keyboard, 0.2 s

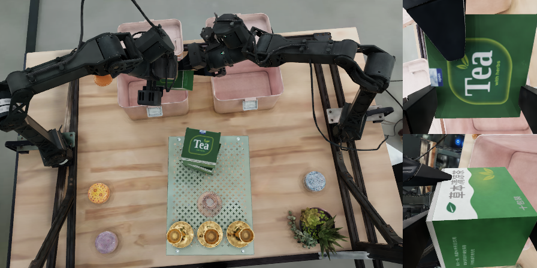R -53 807 429, -89 45 -8, 42 87 26, 80. L -114 798 410, 33 90 30, -7 34 -94, 66. Camera 1020, -1 96 28, 100 1 0

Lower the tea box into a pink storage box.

R> d20 r10 w2 L> x9
